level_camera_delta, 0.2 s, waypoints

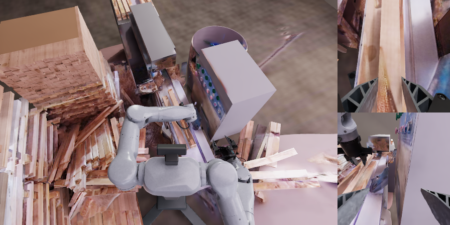R 302 1047 380, -25 24 94, 96 -3 26, 78. L 71 1125 587, -15 90 42, 94 0 33, 32. Camera 1206, -1 88 48, 100 2 0

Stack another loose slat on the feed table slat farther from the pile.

L513524502500500500468
